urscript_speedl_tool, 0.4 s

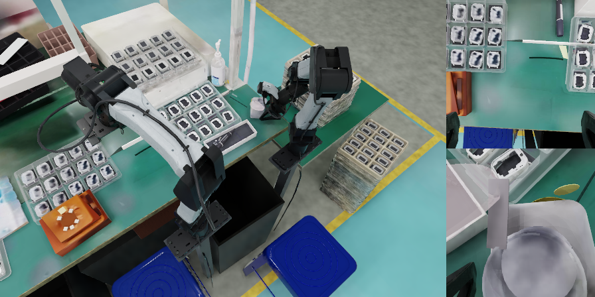R 159 870 745, -69 72 -1, 7 8 99, 80. L -285 599 460, -28 89 35, 77 -1 64, 98. Camera 912, 0 84 54, 100 0 0

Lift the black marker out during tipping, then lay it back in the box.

speedl(in_tool([0.044, -0.026, -0.155, 0.11, -0.18, -0.26]), a=5) # right
rq_move(46) # right
speedl(in_tool([0.000, 0.000, 0.000, 0.00, 0.00, 0.00]), a=5) # left
rq_move(0) # left
